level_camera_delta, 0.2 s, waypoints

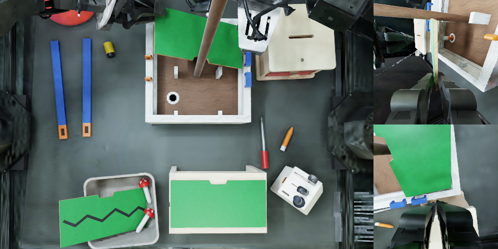R 135 523 204, 0 100 1, 19 -1 98, 0. L -38 524 232, 88 46 11, -46 89 -6, 5. Camera 701, 3 100 3, 100 -3 0

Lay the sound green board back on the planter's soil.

R500500500500500500500 L498509497500498501495
